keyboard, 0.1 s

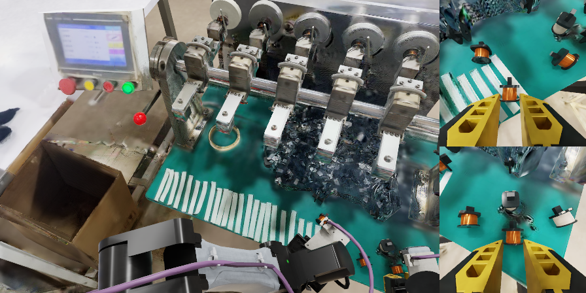R 321 741 111, -1 78 62, 100 -4 7, 25. L 159 741 167, 46 80 40, 66 -1 -75, 24. Camera 754, -7 85 53, 100 9 0

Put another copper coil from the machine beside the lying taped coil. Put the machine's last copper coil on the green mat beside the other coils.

R> x25 L> x24
